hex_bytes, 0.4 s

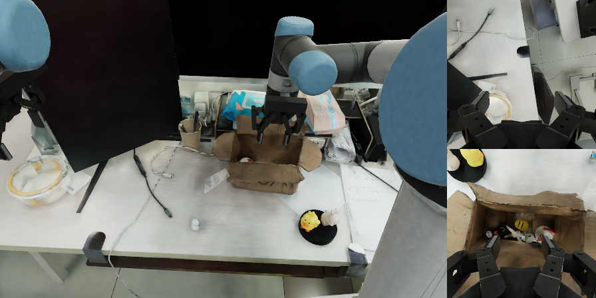R 132 538 605, -5 99 -9, -100 -5 7, 56. L -370 374 418, -1 100 0, -23 0 -97, 85. Camera 720, 0 69 72, 100 0 0

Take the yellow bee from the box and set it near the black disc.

7E87F5A6D7A1828830822800800800800800800000
